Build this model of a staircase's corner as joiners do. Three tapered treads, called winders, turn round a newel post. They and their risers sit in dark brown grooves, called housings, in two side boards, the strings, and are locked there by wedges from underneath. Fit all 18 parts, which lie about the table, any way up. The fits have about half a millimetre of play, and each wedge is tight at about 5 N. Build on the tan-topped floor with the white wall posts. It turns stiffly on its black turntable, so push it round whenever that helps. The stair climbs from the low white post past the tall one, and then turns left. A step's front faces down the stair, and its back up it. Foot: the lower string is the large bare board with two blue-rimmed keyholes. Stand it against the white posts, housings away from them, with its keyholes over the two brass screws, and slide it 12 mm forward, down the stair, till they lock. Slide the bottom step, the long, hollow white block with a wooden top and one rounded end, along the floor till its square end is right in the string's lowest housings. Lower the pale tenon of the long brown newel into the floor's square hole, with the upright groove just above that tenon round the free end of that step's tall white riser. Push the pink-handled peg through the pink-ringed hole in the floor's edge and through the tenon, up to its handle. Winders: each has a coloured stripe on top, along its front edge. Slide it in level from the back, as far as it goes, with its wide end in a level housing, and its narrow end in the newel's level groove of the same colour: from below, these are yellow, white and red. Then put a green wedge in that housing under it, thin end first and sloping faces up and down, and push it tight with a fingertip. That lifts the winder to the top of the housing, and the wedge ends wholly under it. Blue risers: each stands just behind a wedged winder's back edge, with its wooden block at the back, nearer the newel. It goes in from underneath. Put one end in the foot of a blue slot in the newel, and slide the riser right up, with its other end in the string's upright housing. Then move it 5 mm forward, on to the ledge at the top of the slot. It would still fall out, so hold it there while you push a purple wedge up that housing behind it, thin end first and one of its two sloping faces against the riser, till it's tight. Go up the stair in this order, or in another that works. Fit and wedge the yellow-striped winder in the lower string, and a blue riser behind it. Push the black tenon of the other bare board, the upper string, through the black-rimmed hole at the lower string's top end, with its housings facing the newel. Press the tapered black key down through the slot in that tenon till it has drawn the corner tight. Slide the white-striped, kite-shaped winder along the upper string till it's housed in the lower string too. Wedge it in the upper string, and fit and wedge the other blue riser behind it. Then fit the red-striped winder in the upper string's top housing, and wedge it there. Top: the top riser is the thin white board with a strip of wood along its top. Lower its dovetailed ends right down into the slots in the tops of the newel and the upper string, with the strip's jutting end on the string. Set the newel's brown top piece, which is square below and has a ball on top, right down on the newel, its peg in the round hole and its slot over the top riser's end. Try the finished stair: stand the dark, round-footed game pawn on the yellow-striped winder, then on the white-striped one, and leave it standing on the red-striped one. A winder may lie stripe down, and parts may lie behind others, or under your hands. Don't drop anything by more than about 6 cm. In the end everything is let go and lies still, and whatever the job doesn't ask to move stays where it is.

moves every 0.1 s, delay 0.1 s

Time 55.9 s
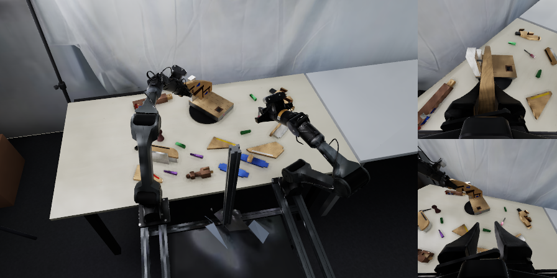C552 R556719461463545581589490546030 L472740513544570556578501437018

R505517498491505502500 L498493502
R505517498491504502500 L498495502
R505517498491504501500 L498495502
R505517497491504501500 L498495503
